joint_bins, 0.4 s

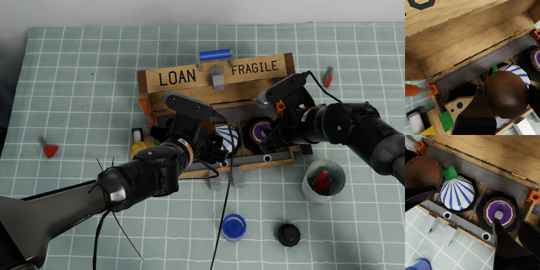R joints 25 91 -52 22 29 -33, 324 -119 97, 36 35 -87, 59 -80 -8, 22. L joints -50 97 -53 53 20 -76, 315 26 96, 59 -26 -77, -39 -92 1, 58. Camera 3 0 849, 38 3 -93, 0 -100 -3

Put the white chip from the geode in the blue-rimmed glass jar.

143 145 137 95 95 165 57 128 128 128 128 128 128 140
